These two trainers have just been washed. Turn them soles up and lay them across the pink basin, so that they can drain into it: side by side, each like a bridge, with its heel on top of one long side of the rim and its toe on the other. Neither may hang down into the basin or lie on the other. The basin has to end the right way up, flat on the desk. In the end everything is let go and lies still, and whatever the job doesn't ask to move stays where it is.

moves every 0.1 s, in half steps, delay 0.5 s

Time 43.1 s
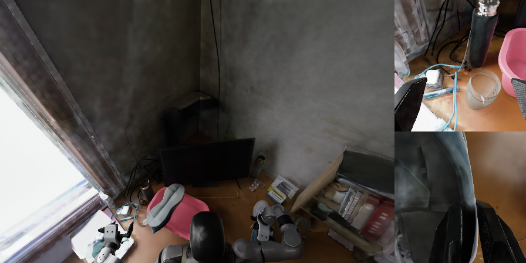C546 R573751318476597495406478528012e587686287 L410724316503541591600498497082e440725252

R457470560532512541490
R457472556534512540490
R458476550535512541490
R457480543533512543490
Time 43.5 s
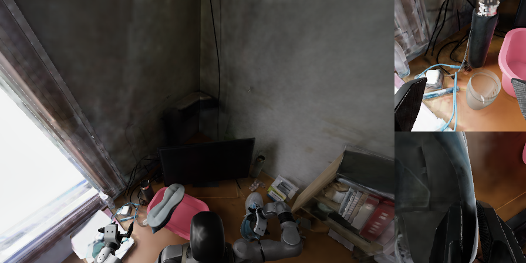C546 R565745327452587509417452528012e587687289 L410724316503541591600498497082e440725252

R461482538535514541490
R461486531537514540490
R459488525537514540490
R461490518537516540490
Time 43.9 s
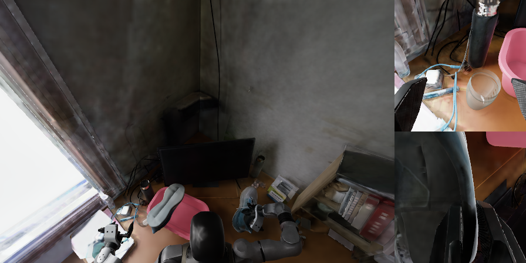C546 R558744335436572526432431525012e587687289 L410724316503541591600498497082e440725252

R462492513539516541490
R464494504538516539490
R470494502535516534490
R478490504530512528490
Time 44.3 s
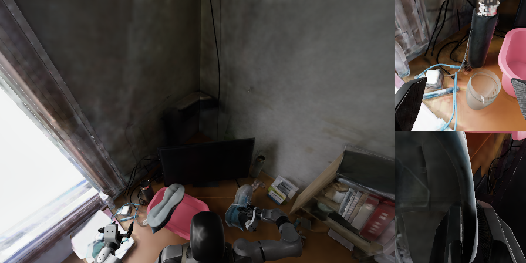C546 R553745338426552542451415518012e588689289 L410724316503541591600498497082e440725252

R484488502525510521490
R488486501520508518490
R489488498516508515490
R489488498515506514490
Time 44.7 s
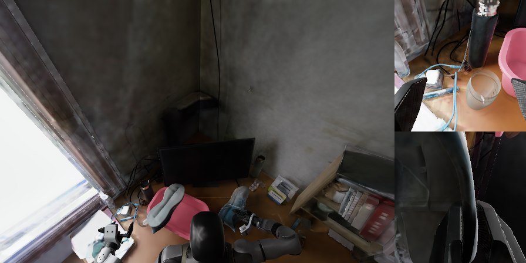C546 R547748337422528556471404507011e588694291 L410724316503541591600498497082e440725252

R489488498515506514490
R489488498515504514490
R489488498514504512490
R493486500513504511490
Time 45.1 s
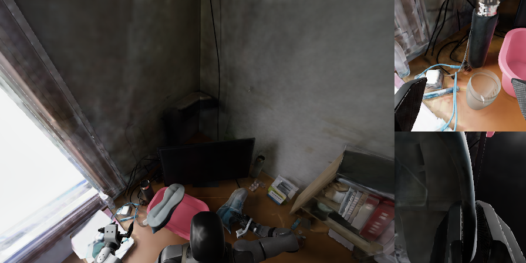C546 R544750336423516562480402500011e588699293 L410724316503541591600498497082e440725252

R497486502510504507490
R497484502507500507490
R498484504505500506490
R497484502505500506490
